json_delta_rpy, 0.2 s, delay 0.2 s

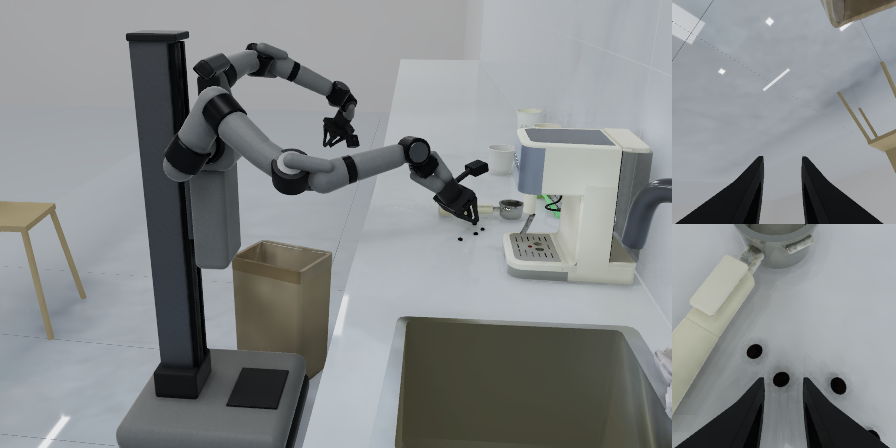R 658 -112 23, 58 34 -74, 50 -87 -1, 24. L 225 588 33, -48 26 -84, -69 -71 17, 23. Camera 484 -1691 573, -9 93 -34, 99 10 0

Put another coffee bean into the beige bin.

{"right": {"position": {"x": 2.5, "y": 2.1, "z": -1.6}}, "left": {"grip": 0.28}}
